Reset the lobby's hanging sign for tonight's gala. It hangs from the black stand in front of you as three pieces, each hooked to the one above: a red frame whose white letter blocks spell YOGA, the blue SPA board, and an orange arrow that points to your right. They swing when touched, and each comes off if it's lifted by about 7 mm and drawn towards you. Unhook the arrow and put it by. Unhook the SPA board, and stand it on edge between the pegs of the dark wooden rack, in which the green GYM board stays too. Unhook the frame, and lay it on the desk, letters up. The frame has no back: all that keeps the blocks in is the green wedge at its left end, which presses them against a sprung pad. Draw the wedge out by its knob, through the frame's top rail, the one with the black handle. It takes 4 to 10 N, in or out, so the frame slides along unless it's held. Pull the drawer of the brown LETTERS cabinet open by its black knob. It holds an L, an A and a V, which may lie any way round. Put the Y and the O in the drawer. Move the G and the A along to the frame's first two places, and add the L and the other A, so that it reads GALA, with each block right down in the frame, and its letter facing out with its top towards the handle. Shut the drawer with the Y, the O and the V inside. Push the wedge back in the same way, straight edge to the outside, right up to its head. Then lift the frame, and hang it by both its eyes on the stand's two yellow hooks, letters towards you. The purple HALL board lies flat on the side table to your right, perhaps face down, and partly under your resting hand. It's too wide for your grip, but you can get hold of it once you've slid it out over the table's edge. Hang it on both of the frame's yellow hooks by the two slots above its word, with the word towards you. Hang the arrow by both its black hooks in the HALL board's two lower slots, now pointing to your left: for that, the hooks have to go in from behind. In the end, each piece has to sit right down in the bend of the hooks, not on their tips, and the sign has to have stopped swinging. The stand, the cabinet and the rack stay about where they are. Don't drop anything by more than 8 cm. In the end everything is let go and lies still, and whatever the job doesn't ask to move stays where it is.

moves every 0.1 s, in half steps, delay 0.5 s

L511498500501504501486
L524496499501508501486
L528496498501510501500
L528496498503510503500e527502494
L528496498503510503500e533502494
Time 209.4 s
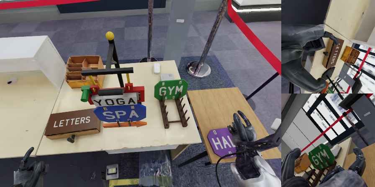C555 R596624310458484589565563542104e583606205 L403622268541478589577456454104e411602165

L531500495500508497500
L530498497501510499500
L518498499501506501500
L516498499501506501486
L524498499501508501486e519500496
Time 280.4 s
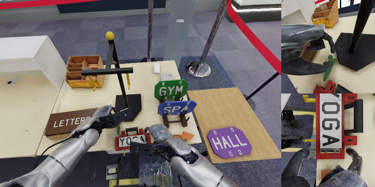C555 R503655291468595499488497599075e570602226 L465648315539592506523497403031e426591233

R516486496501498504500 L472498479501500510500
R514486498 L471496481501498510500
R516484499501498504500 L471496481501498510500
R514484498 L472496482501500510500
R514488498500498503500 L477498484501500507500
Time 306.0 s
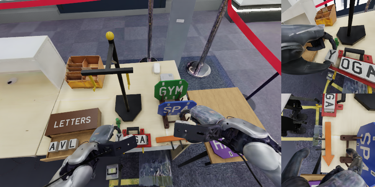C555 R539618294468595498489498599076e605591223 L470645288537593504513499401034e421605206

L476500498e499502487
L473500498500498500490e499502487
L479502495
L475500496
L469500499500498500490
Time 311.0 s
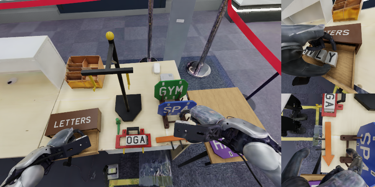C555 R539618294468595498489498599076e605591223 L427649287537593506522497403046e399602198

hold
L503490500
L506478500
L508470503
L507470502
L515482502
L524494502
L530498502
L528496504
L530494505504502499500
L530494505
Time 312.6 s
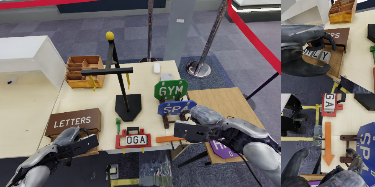C555 R539618294468595498489498599076e605591223 L436645287537593505521497402046e404604199

L527496508
L527498505
L528498504501502499500
L518496505
L517496506
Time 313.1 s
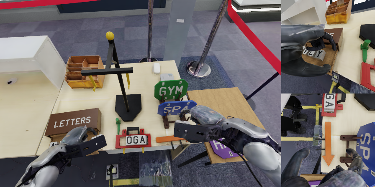C555 R539618294468595498489498599076e605591223 L443645287537593505520497402046e408604200

L522498506501500501500
L530498505503502500500
L530496505
L527498505501502499500
L528498507
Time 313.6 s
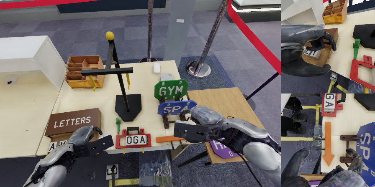C555 R539618294468595498489498599076e605591223 L450645288538593504518497402046e411605201

L528498507503502500500
L518496505
L517498506
L522500506500502500500
L530498505501504499500
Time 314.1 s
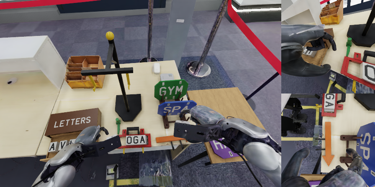C555 R539618294468595498489498599076e605591223 L457646288537593504516497401046e415605203

L528496507
L528498504503502500500
L527498505501504499500
L525498507
L520496506
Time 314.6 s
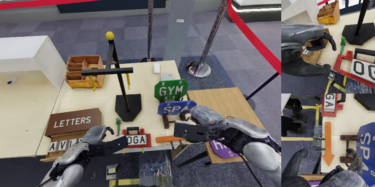C555 R539618294468595498489498599076e605591223 L463646288537593503514498401046e419605204

L518498505503502500500
L515498505
L515498505501502499500
L515498505
L514498506503502500500
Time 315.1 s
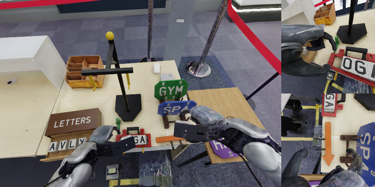C555 R539618294468595498489498599076e605591223 L470647289537593502511498401046e422605207

L513496505
L510496505
L510498505500502500500
L510498505e495496513
L510496505e494496511
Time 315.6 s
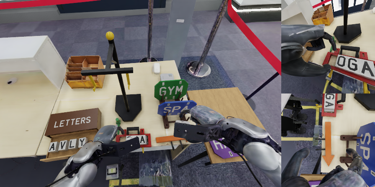C555 R539618294468595498489498599076e605591223 L474647289537593502509499400047e425604208

L501498507
L503500506
L505500506501502499500
L507498504
L507496504
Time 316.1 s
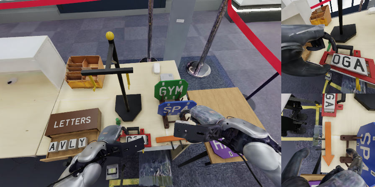C555 R539618294468595498489498599076e605591223 L478647289537593501507499400047e426604209

L510496505
L510498505
L507498504503500500500
L503496503e493498507
L498496504e490498507
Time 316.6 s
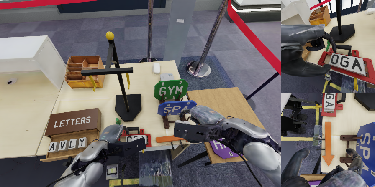C555 R539618294468595498489498599076e605591223 L480648289537593501506499400047e426603211

L491498508
L494498505
L496498504
L496498504
L496498504
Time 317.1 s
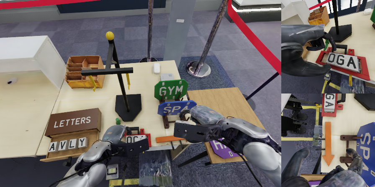C555 R539618294468595498489498599076e605591223 L482648289537593501505499400047e427603212

L496498504
L497498503
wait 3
L499510501
L499522501
L500526500
L504522499
L504512499
L504506499
L504506499
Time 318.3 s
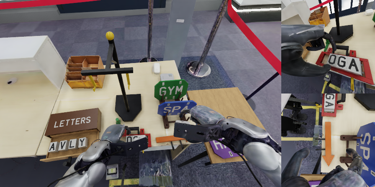C555 R539618294468595498489498599076e605591223 L481649290537593502506500400047e426603212

L504504499500502500460e493498510
L504502499500502500460e491498508
L496500504501500501466
L497502503501500501469
L499500501500500500469
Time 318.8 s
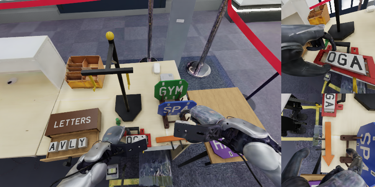C555 R539618294468595498489498599076e605591223 L481653290537593502506500400047e427602213

L500500500500500500469
L499488499
L500476500
L500476497
L500476497
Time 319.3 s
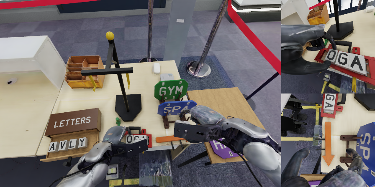C555 R539618294468595498489498599076e605591223 L481653290537593502505500400034e426602214

L500476497
L500476497
L499488496
hold
L499504499
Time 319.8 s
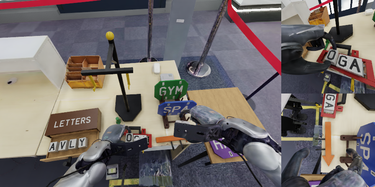C555 R539618294468595498489498599077e605591223 L481649290537593503505501400034e425602214

hold
hold
hold
hold
L489498497
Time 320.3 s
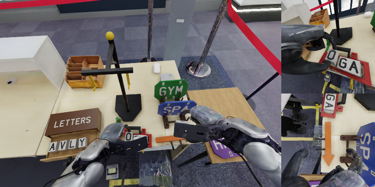C555 R539618294468595498489498599077e605591223 L481645290537593503505501400034e424603213

L478496494500498500490
L469500493499496501490
L469502490
L468500492497496500490
L468500492
L469500490499496501490
L476502492e499506479
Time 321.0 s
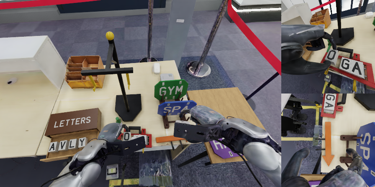C555 R539618294468595498489498599077e605591223 L479644290538593503506501400034e422603212

L478504494e502506479
L481502491499498499490
L475500493
L469502493497496500490
L469502493
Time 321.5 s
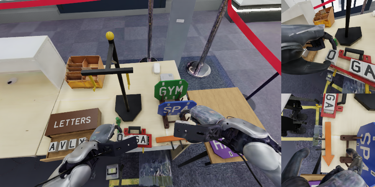C555 R539618294468595498489498599077e605591223 L471643289537593503509500400033e418604209

L469502493
L468502495499498501490e496504484
L476502495e503504486
L486502494497498500490
L480502496497496500490
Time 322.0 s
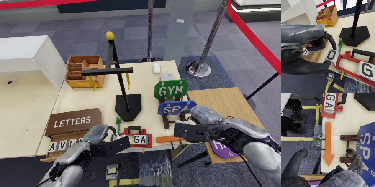C555 R539618294468595498489498599077e605591223 L465643288538593503512499401033e416605206

L470502498
L469504496
L468504497500498500490
L468502497499496501490
L470502498
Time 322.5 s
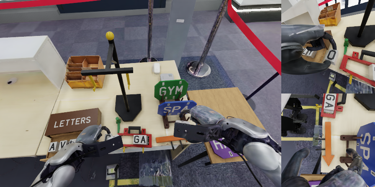C555 R539618294468595498489498599077e605591223 L458642287537593503514498401033e414605203

L479502498
L476504498500498500490
L472504499500496500490e496500490
L469506499e495500491
L477506496497498500490
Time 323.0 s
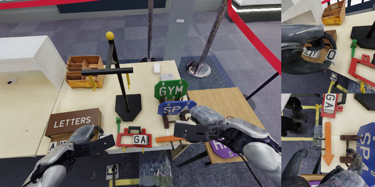C555 R539618294468595498489498599077e605591223 L451642288537593503517497401033e410605202

L476506498
L477504499
L480504499499498501490
L482504498
L483504497
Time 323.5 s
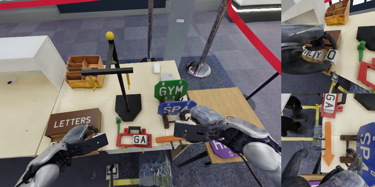C555 R539618294468595498489498599077e605591223 L444643288537593504519497402033e408604201

L485504498499498501490
L490508498
L494512497
L496514498
L496514498
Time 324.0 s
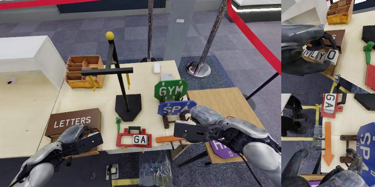C555 R539618294468595498489498599077e605591223 L439643288537593504520496402033e406604200

L496510498
L496510498
L496510498
L496510498
L497510500
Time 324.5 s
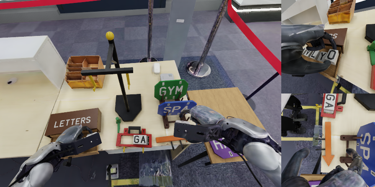C555 R539618294468595498489498599077e605591223 L437645288537593504521496402033e405604200

L497510500
L497506500
L500506500
L500508500
L500506500
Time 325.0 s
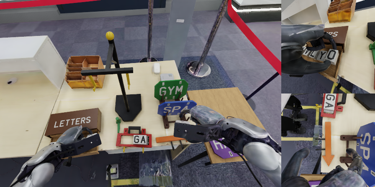C555 R539618294468595498489498599077e605591223 L437647288537593504521496402033e405604200

L500502500500498500518
L501500501500498500518
L503500500500500500513
hold
hold
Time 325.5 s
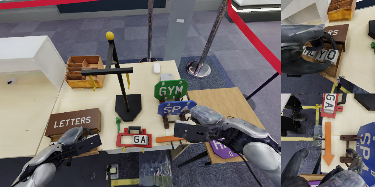C555 R539618294468595498489498599077e605591223 L436649288537593504521495402033e405604200

hold
hold
hold
hold
hold
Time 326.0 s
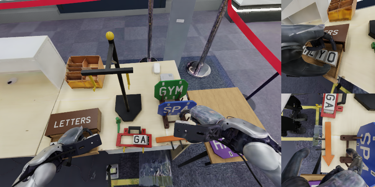C555 R539618294468595498489498599077e605591223 L436649288537593504522495403046e405604200

hold
L504490502
L508478503
L511472503503500497500
L511470503
L506482500
L514494501500502497500
L524502502
L530502505499502496500
L528498507499502496500
L528498507502502496500
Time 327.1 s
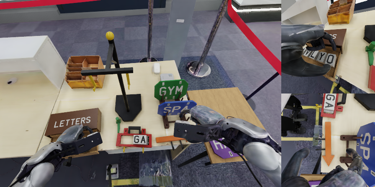C555 R539618294468595498489498599077e605591223 L439644289537593505521497402046e406604201

L530500505502502496500
L530500505
L528500507500502497500
L528500507502504496500
L527498505
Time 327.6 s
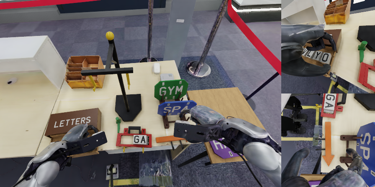C555 R539618294468595498489498599077e605591223 L445644289540592504519496402046e409604202

L528498504
L530500505500502497500
L530500505
L528500504500502497500
L531500504502502496500
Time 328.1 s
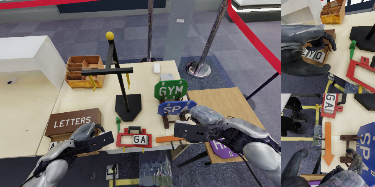C555 R539618294468595498489498599077e605591223 L452644290542591503516496401046e413604204

L528500504
L530498502500502497500
L530500502
L530500502501502499500
L528500501
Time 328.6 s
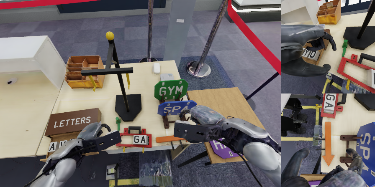C555 R539618294468595498489498599077e605591223 L459644291544590503514496401046e416604206

L528500501500502497500
L530500502e505496514
L530498502501504499500e504496516
L521498505
L524500502
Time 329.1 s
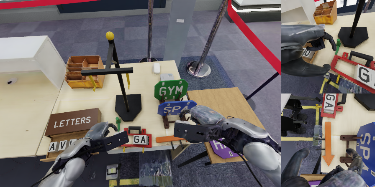C555 R539618294468595498489498599077e605591223 L467644291546589502512496401046e420604208

L530502500499502499500
L530502500
L530500500
L530500500501502501500e505494514
L530500500e504494516
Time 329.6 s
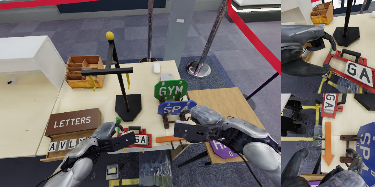C555 R539618294468595498489498599077e605591223 L474645292547588502510497401046e423604210

L521502505501502501500
L525502501
L517498501
L514500501500500500505
L517504501501500501505
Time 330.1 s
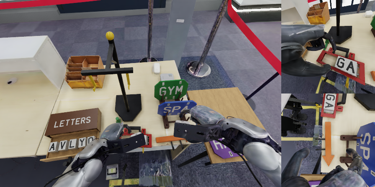C555 R539618294468595498489498599077e605591223 L482645291547588500507496400046e427603212

L521504499503500503500
L518502499e502494514
L517502501e499494514
L505502506503500503500
L510502502
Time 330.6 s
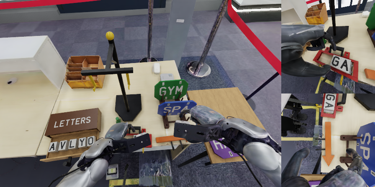C555 R539618294468595498489498599077e605591223 L487646291546589500506497400049e429602214

L511502500500500503500
L510502502
L508502500
L508500500501500501500
L510502499
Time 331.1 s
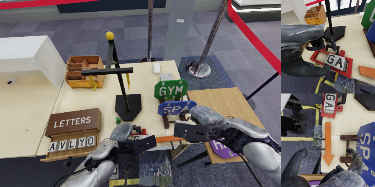C555 R539618294468595498489498599077e605591223 L492646290545589501506499400050e431601216

L511502500
L508502500501500501500e498496513
L508500500e495496513
L500502506
L503502503500500503500
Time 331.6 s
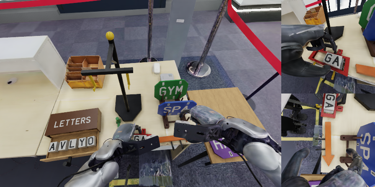C555 R539618294468595498489498599077e605591223 L494647290543590501505499400050e433600217

L508502500
L507500502
hold
hold
hold
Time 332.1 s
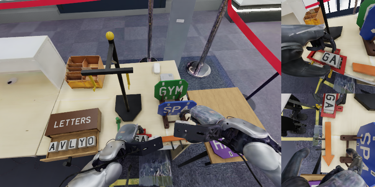C555 R539618294468595498489498599077e605591223 L497647290542591502505500400050e434599218

hold
L500506500
L500510500
L501510499501500501500
L501508499
L501508499
L500510500
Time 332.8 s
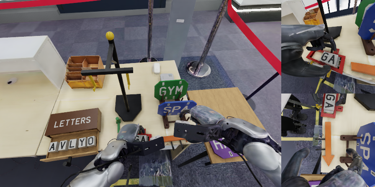C555 R539618294468595498489498599077e605591223 L498648290542591502505500400050e435599219

L500510500
L500508500
L501508499e497496511
L501508499e495494513
L493510507
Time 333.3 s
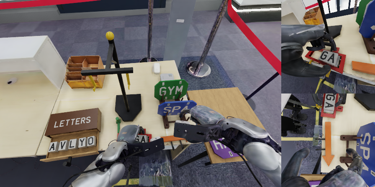C555 R539618294468595498489498599077e605591223 L498650290541591502505500400050e436599219

L493510504
L499504501
L500502500500500500460
L500500500500500500460
L501500499500500500465
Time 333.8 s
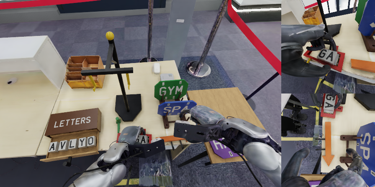C555 R539618294468595498489498599077e605591223 L498652290542591502505501400050e436598220

L500500500500500500468
L500500500500500500468
L500500500500500500468
hold
hold
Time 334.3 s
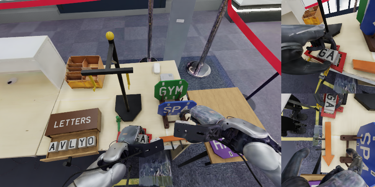C555 R539618294468595498489498599077e605591223 L498653290541591503505501400035e436598221

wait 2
L496502498503496500490
L490502498507494502490
L480504496
L470506498
L466506499
L476506498
L477506499
L477504499
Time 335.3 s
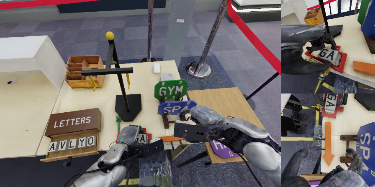C555 R539618294468595498489498599077e605591223 L497653290541591507507504400035e435598220

L473504500
L475504499
L482504498
L485504498
L485504498
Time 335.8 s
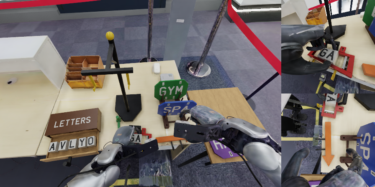C555 R539618294468595498489498599077e605591223 L491653291540591507507504400034e431599219

L482504498
L482504498e480500502
L485504498e481500504
L483500505
L486500502
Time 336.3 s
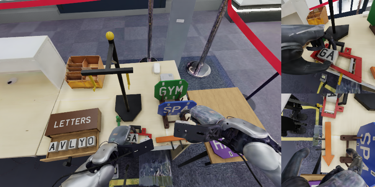C555 R539618294468595498489498599077e605591223 L487653291540591507507505400034e427600218

L487500501
L486502499
L487502498
L487504495
L489504497
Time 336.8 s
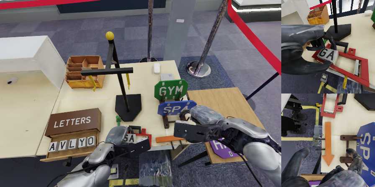C555 R539618294468595498489498599077e605591223 L484653291540591507507504400034e424600218

L489504497
L489502497
L487504495
L487504495
L492504497497500500520
